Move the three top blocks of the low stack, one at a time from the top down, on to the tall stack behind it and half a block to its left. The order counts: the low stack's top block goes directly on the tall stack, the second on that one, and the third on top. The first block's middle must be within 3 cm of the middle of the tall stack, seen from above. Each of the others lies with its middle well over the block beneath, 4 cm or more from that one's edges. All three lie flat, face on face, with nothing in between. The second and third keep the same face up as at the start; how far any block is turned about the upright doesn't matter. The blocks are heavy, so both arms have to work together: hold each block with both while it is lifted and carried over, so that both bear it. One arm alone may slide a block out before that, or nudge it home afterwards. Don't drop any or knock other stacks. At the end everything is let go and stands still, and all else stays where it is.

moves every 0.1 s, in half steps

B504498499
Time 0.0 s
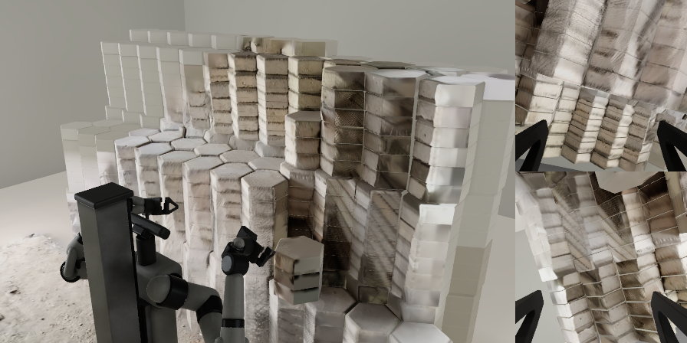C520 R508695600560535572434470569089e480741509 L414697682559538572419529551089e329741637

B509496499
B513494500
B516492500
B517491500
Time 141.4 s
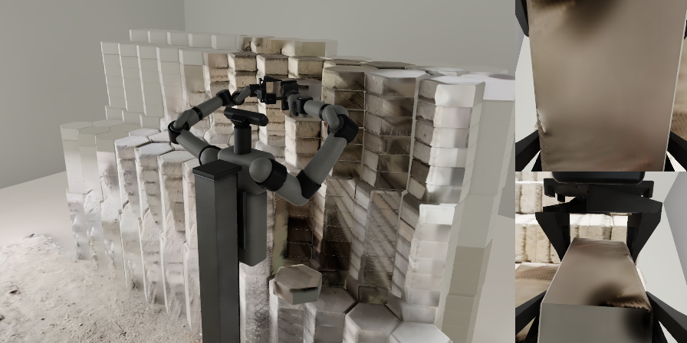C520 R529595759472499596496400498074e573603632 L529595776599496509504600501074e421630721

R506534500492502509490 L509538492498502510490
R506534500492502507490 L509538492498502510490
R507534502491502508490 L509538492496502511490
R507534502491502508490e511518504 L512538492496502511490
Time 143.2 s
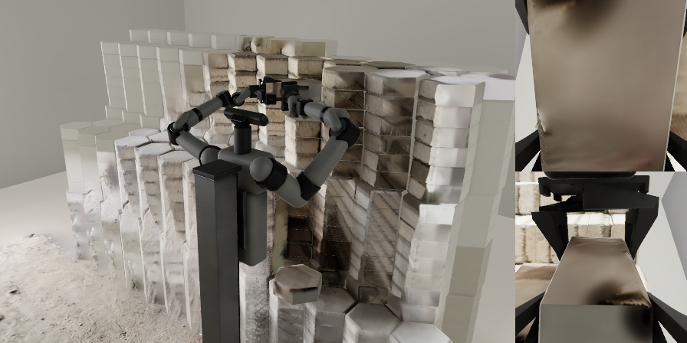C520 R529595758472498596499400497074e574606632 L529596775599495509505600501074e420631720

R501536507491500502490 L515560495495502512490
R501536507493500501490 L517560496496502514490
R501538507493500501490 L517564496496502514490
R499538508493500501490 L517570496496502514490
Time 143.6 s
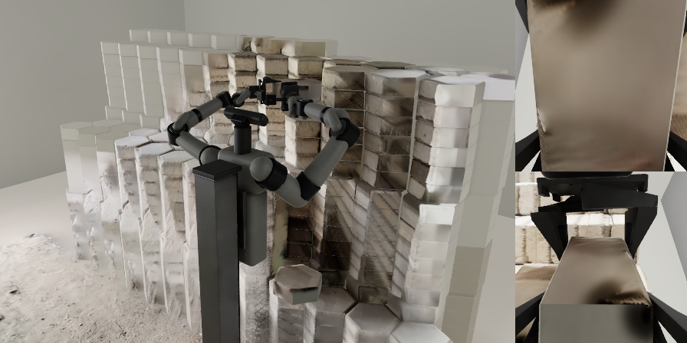C520 R529596758472497596499400497074e574606632 L529596775599494510506600502074e420631720

R499538508492502499490 L519568494495504515490
R499538508490502501490 L520568496495504515490
R501540510490502501490 L519568497495504515490
R501540510490500501490 L519568497493502517490
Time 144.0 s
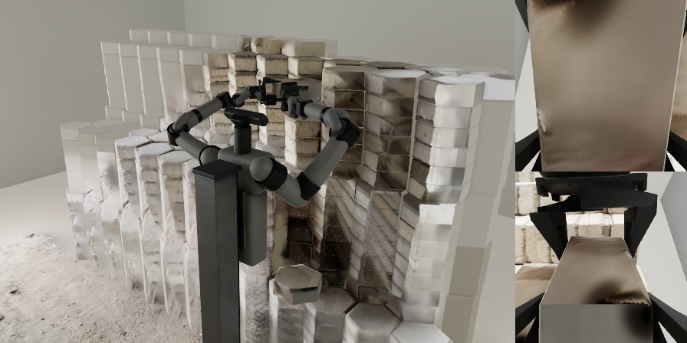C520 R529596758472497596499400497073e574606632 L529596775599493510507600502074e420632720

R502540509490500501490 L519568497494502518490
R502538509490500501490 L520568496494504518490
R498534507492500499490 L519564494495504515490
R499534508492500499490 L517558496495504515490
R500538506492500499517 L517550496495504515517
R498542504492500499517 L517544496496504514517
R497544503492500499515 L517542496497504515515
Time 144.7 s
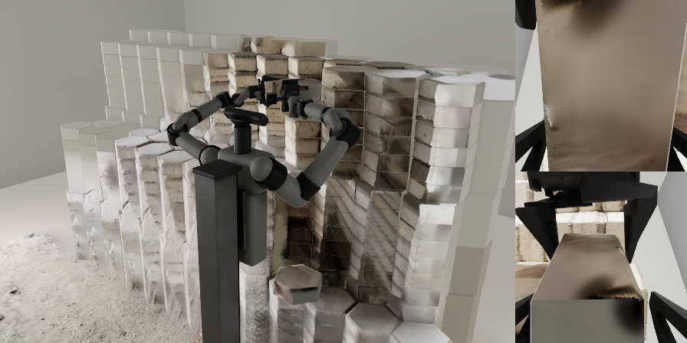C520 R530594758473494596500400494087e575606632 L528595776599492510508600502088e420632720

R492554507486498499500 L520550496494502518500
R490556506485498497500 L523556493494502518500
R488556508485498497500 L523556493496504520500
R487556509485498497500 L525558492496504520500
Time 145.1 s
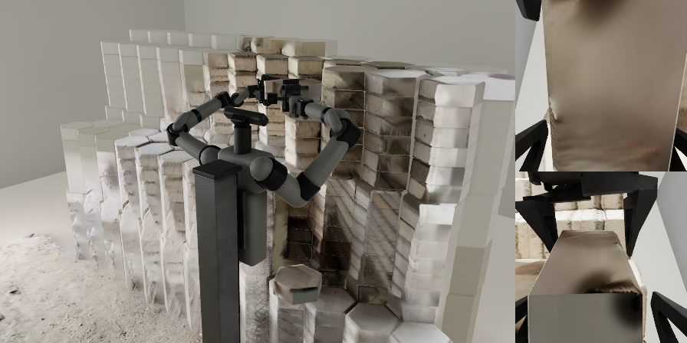C520 R531594758474494596501400494088e575606632 L527595776599491510509600502089e419632720

R485556507485498497500 L525556492496504520500
R488544508487498498500 L525556492496504520500
R494528505493498498500 L519542494496502514500
R497520505494498500500 L513528497498502510500
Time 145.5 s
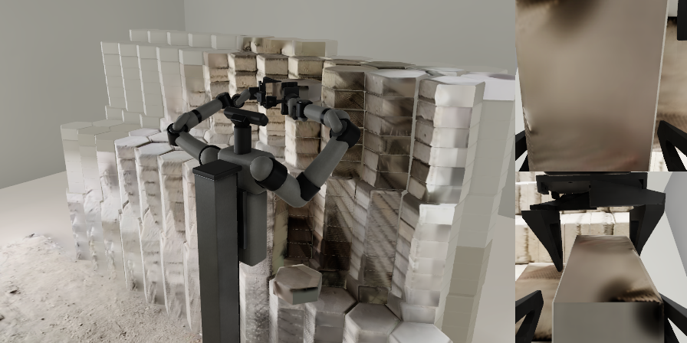C520 R530598758473497596500400497089e575607632 L529598775599496509504600501090e420632720

R498518504 L509520498498502507500
R498518504 L509518498498502507500
R498518504 L507518499498500507500
R498518504 L507518499500500506500
R498510504 L507510499500502506500
R498502504 L509504498500502506500
R497496505 L507496499
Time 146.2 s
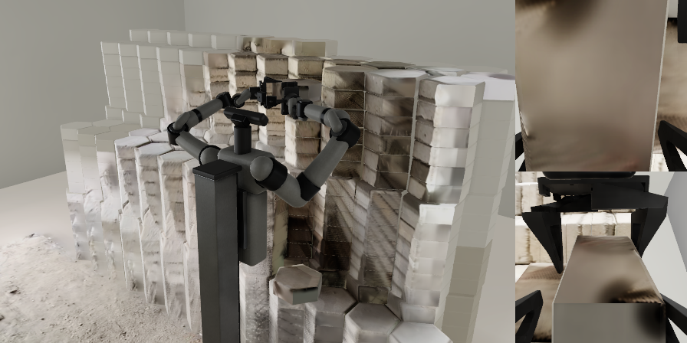C520 R530598759473498596500400498090e575607632 L529598775600497509503600501091e420631720

R495488504 L503490500
R496484501 L501484502
R497478500 L501480502
R497472500 L498478501
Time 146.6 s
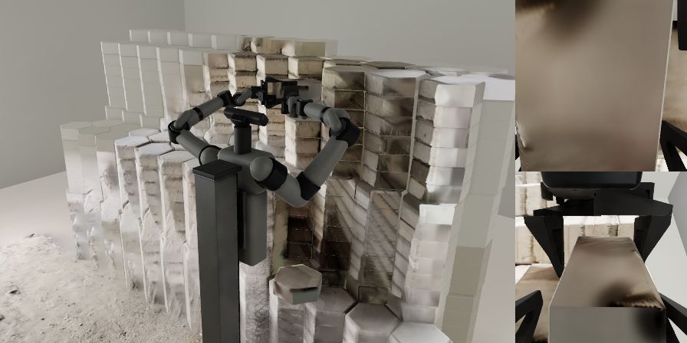C520 R529597759473501596500400501090e574606633 L531598775600500508500600500091e421629721

R497470500 L497474503
R496478498 L495478504
R495484497 L495484504
R495488497 L495488504
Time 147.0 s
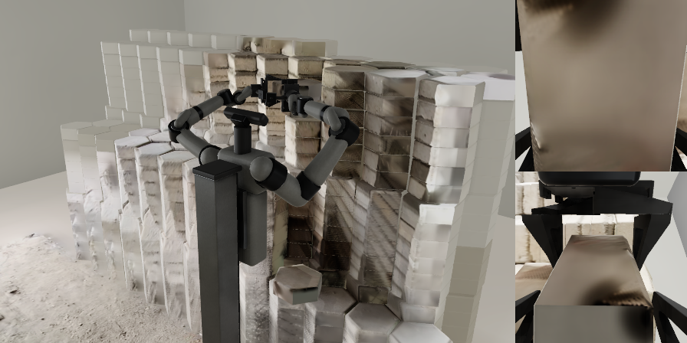C520 R530595759473501596500400501090e574605633 L531596775600500509500600500091e421628721

R495486497 L494488502
R495486497 L496488501
R495486497 L496488501
R499490498 L496490501
R500490500 L496492501
R500492500 L498494501
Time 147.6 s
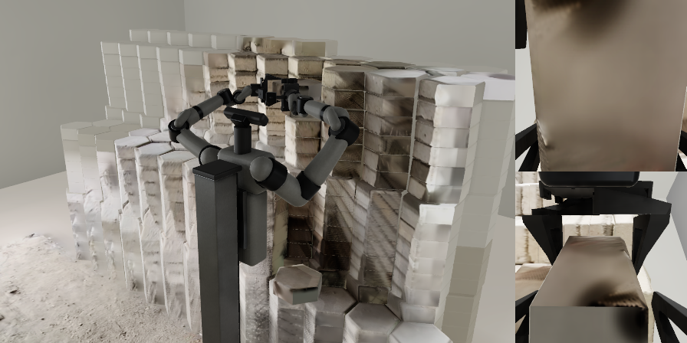C520 R529595759473500596500400500090e574605633 L530595775600500509500600500091e421628721

R499494498 L498496501
hold
hold
R504498480 L482498497
R510498462 L462498496
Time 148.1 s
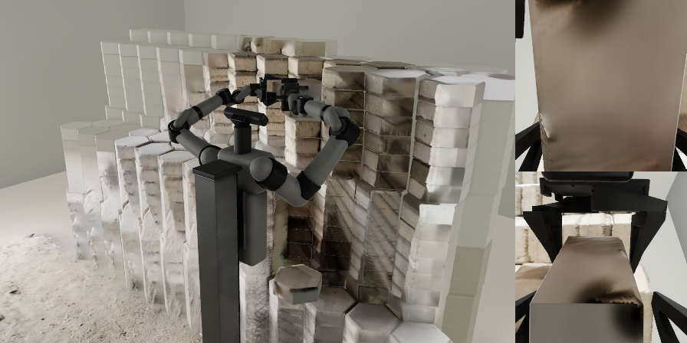C520 R529594757472500596500400500090e574605631 L528595776600500509500600500091e420630720

R516498452 L449496496
R519498452 L451498492
R523506444 L458504478
R526514435500504500500 L461512467
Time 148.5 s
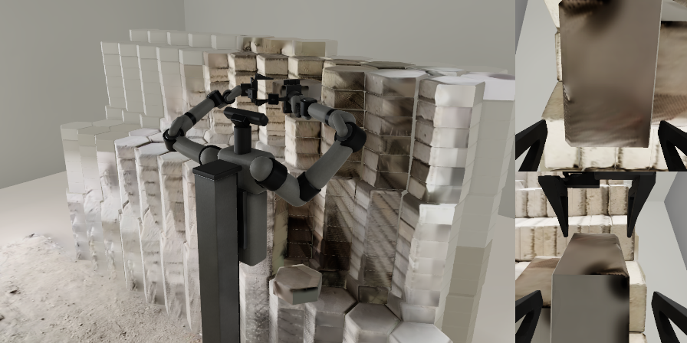C520 R531595746471500596500400500090e578608621 L519595772600499508501600501091e416638718

R522512455 L476512476
R522512455 L480520480497500500500
R521518442 L481526466
R525526431500504500500 L479528454498502501500
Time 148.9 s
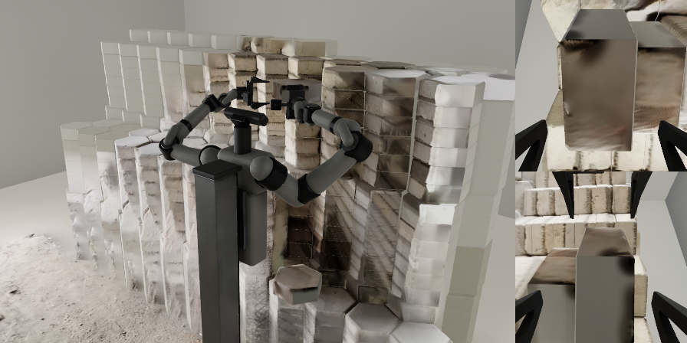C520 R533598737472500596500400500090e580612611 L515597766600499507501600501091e413645714

R523512459 L486520478
R520512459e502514453 L486520480
R520520446500504500500e500524439 L486522465498500501500
R524522432 L481528453
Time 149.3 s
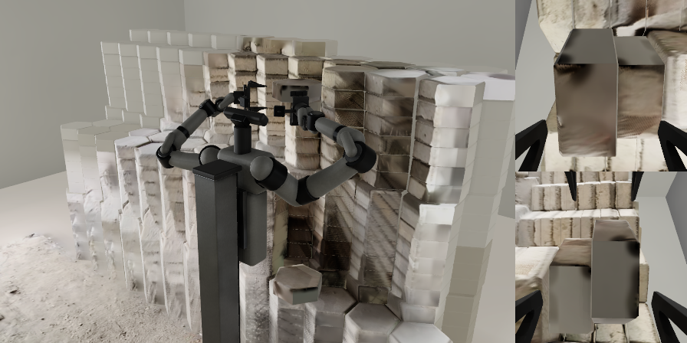C520 R537602725474500597500400500090e581618599 L512601758600500506500600502091e410653710

R519510455 L486522475
R518514456500504500500 L485520476497502500500
R514524443 L484522463
R519526431 L481526453
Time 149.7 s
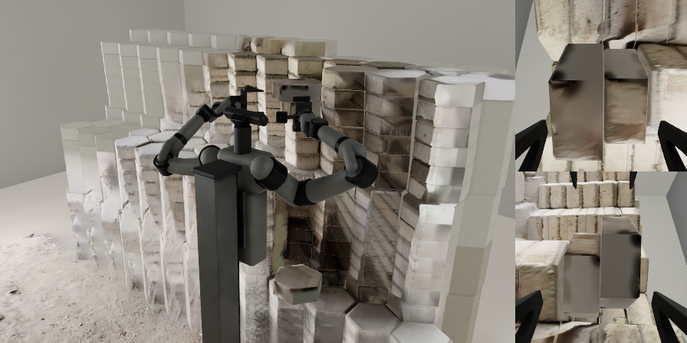C520 R539606714475501597499400501090e580626588 L508605751600499504501600501091e408659705

R520514456 L487520469
R520514456 L486520475497500500500
R514524443500502500500 L484522463
R522526431 L481528453497502500500
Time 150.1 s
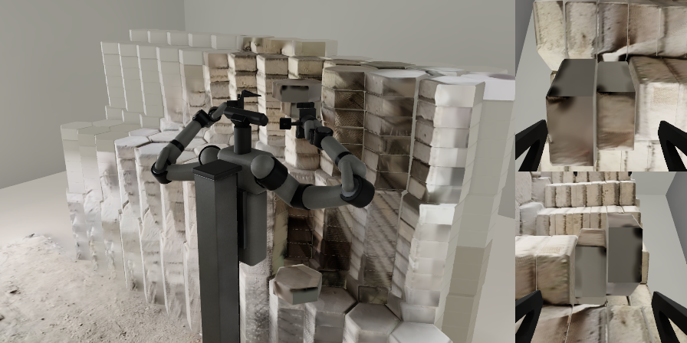C520 R542609705475500597500400500090e576636578 L506608744600499503501600501091e407665699

R520514456 L487520472
R522518458501506502500 L487520472498502501500
R516526444 L485522458
R526530433 L481526450
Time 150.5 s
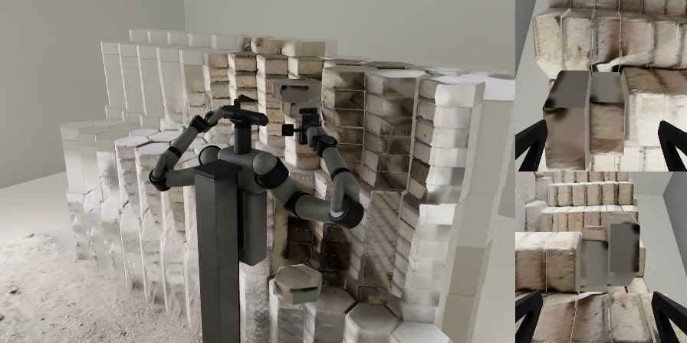C520 R544611693475499597499400499090e567648567 L503612737600499502501600501091e405670692

R524524458497506503500 L487520472
R519520457 L488520471498502501500
R516528444 L485524461
R522532434 L482536452498502501500
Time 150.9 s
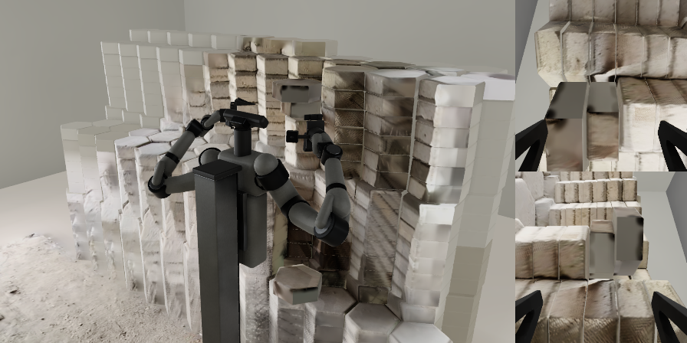C520 R547615683477500597500400500090e555659559 L499614730600499500501600501091e405676687

R516526457 L489532472
R518526456501506502500 L489532475
R517528443 L486530462498502501500
R524530432 L482536455
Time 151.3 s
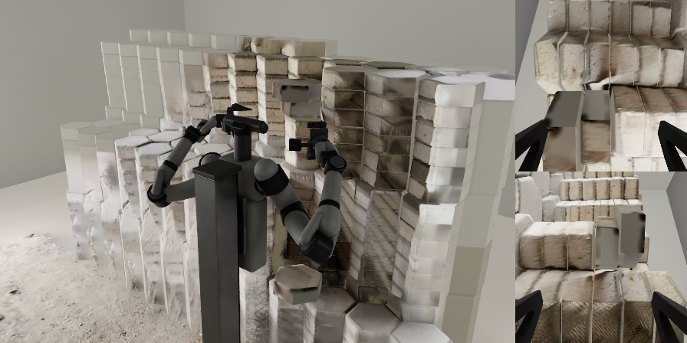C520 R550620670478500598499400500090e543672555 L496619721600499499501600501091e405684680

R519522457 L488528471
R516522457e456550501 L488524468500500500500e510536468
R513530444498502501500e444558506 L486528459498502501500e513540460
R521530432 L482534455
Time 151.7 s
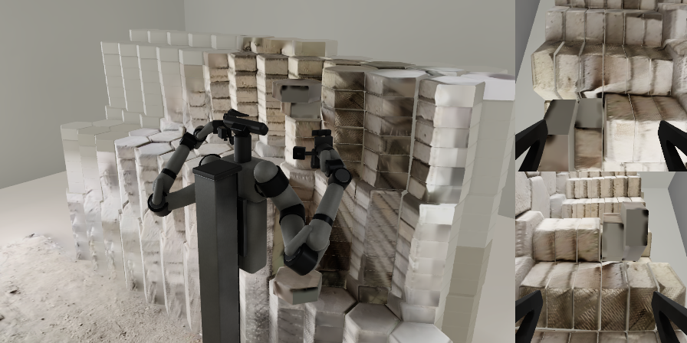C520 R553624660479501598499400501090e532681555 L493623714600499498501600500091e407690672

R516518457 L488522471500502500500
R517530464e455538512 L490536477
R515548456500504503500e443544517 L491550471
R512546458 L491552474
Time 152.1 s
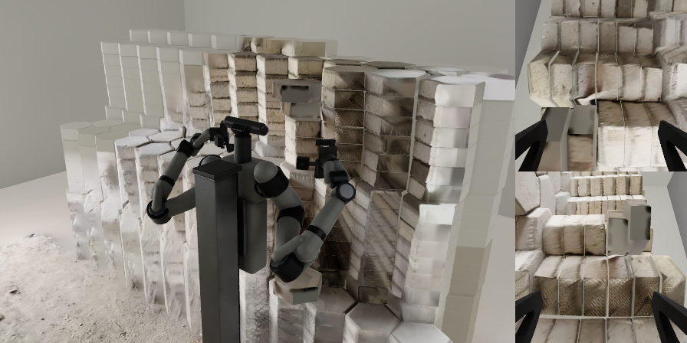C520 R556630651480500598499400500090e523688557 L490630708600499496501600501091e407692661

R507556478 L495558485
R505574493 L499574493
R503588497 L499586498500502503500
R500562500 L503560497497500500500
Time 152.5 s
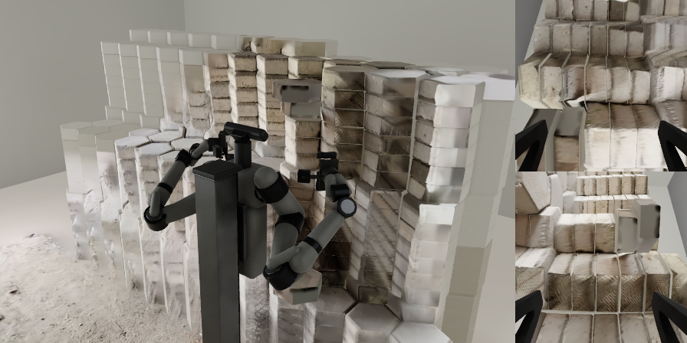C520 R557640648480500598499400500090e518696558 L489640706600499495501600501091e406696655

R500564503 L505564496
R500578503 L504578499500502503500
R501562504 L506562498498500501500
R498564504 L506564495
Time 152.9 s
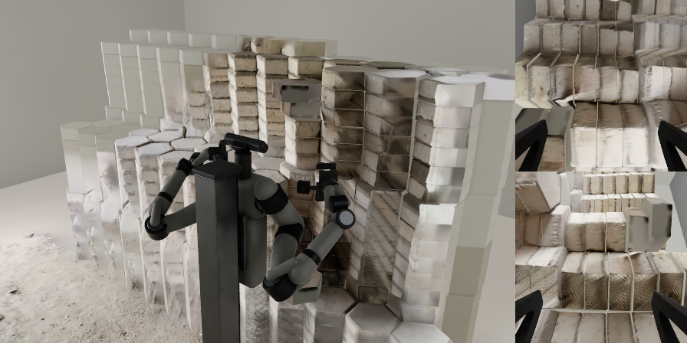C520 R557650648481500598499400500090e518706558 L489649706600499496501600501091e406706655

R500552503 L506552498
R500564503 L504566499
R500576503 L503578500500502503500
R500558503 L505560496498500501500
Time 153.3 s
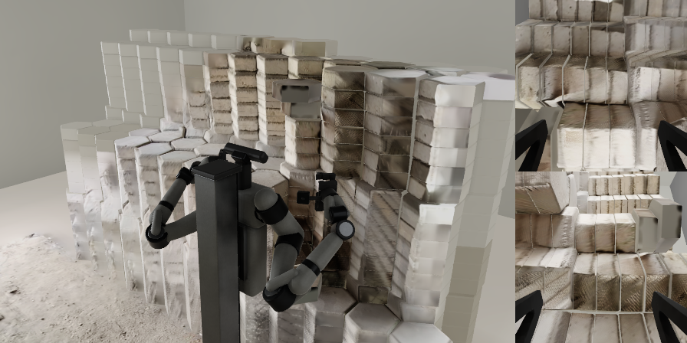C520 R557660648480500598499400500090e518715558 L489659706600499495501600501091e406716655

R498564504 L505564496
R498552504 L506552498
R501566504 L504566499
R501580504e497562500 L503578500500502503500
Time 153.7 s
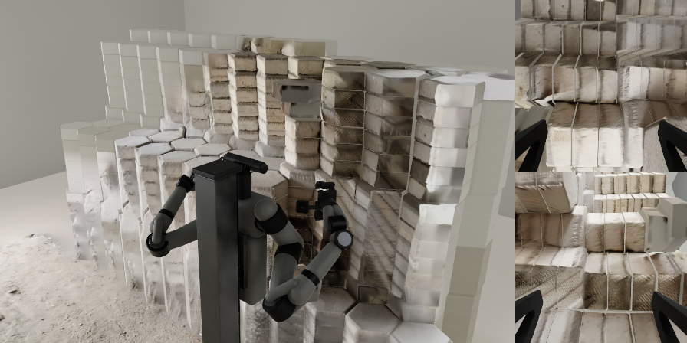C520 R557667648481500598499400500090e518723558 L489666706600499496501600501091e406724655

R500560503 L506560498497498500500
R498562504 L506564498
R498552504 L506552498
R501566504 L505564496
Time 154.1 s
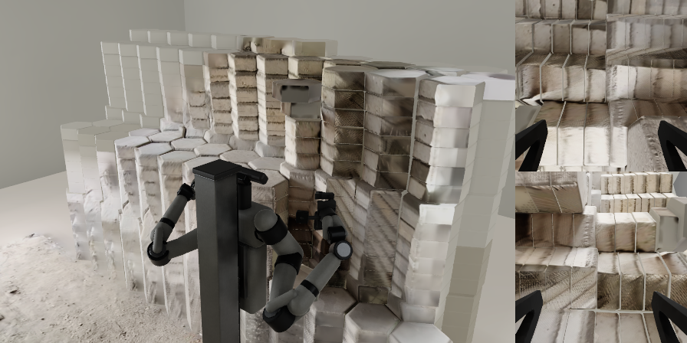C520 R557678648481500598499400500090e518734558 L489677706600499496501600501091e406735655

R500578503 L503578500500502503500
R501558502 L506562498498500501500
R500562503 L506564495
R500552503 L506552498
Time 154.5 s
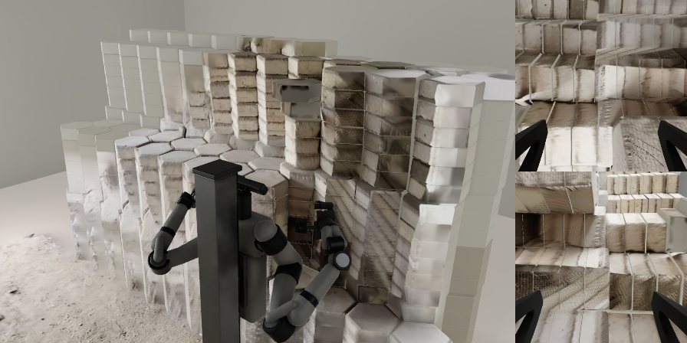C520 R556688648481500598499400500090e518744558 L489687706600499496501600501091e406744654

R503564503 L504564499
R501576504 L503576500500502503500
R500558503 L504558499497500500500
R500562503 L506564498
